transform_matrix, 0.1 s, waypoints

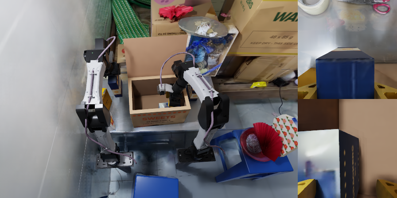R 273 -93 161, -21 39 -90, 98 3 -22, 58. L 426 213 244, 40 -6 -92, 3 -100 8, 43. Camera -141 39 927, 49 -2 -87, -6 -100 -1
right matrix: 0.059 0.976 -0.209 0.273 0.921 0.028 0.388 -0.093 0.384 -0.216 -0.898 0.161; gripper: 0.058
left matrix: 0.918 0.030 0.396 0.426 0.060 -0.996 -0.064 0.213 0.392 0.082 -0.916 0.244; gripper: 0.043

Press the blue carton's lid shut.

right matrix: 0.057 0.977 -0.205 0.277 0.925 0.025 0.378 -0.094 0.375 -0.212 -0.903 0.176; gripper: 0.057
left matrix: 0.880 -0.116 0.462 0.405 -0.083 -0.992 -0.090 0.204 0.469 0.041 -0.882 0.304; gripper: 0.038
